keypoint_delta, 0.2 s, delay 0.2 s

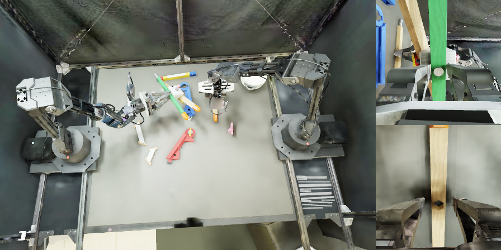R 112 1005 509, 0 100 0, -100 0 -3, 39. L -88 870 445, 84 5 53, 4 -100 3, 20. Camera 1022, -1 94 34, 100 1 0

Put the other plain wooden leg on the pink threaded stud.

R500500500461500499539500501 L500500500499520499501480501
